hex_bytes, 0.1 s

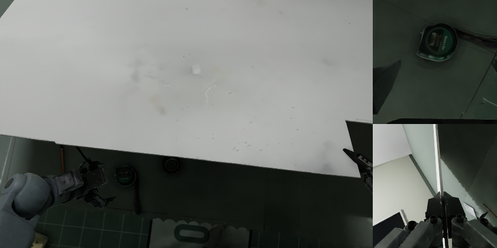R 345 806 158, -63 33 71, -5 89 -45, 4. L -221 1110 135, 44 87 22, 38 3 -92, 99. Camera 1199, 0 96 27, 100 0 0

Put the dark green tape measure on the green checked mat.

800800800800800800FFF7F68008197F98017F900D
